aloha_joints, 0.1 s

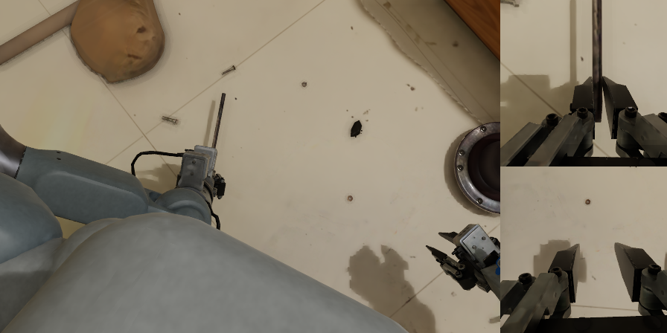R joints -74 8 -1 112 28 -16 -32, 282 -259 228, 16 47 -87, 94 -33 0, 32. L joints 51 -45 54 -107 -87 -15 -68, 231 176 72, 39 12 -91, 29 -96 0, 9. Camera 103 15 1207, 15 8 -99, 45 -89 0
[0.895, -0.777, 0.937, -1.871, -1.513, -0.260, -1.179, 0.09, -1.285, 0.143, -0.014, 1.963, 0.483, -0.277, -0.557, 0.31]

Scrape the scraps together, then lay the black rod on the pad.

[0.929, -0.819, 0.888, -1.842, -1.544, -0.370, -1.237, 0.00, -1.333, 0.077, -0.010, 1.962, 0.557, -0.222, -0.500, 0.32]
